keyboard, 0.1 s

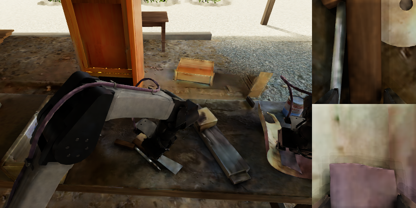R 450 529 412, 11 93 35, 95 0 -31, 49. L -12 531 402, -26 94 22, 65 1 76, 35. Camera 558, 0 62 78, 100 0 0

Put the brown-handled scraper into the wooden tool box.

R> x44
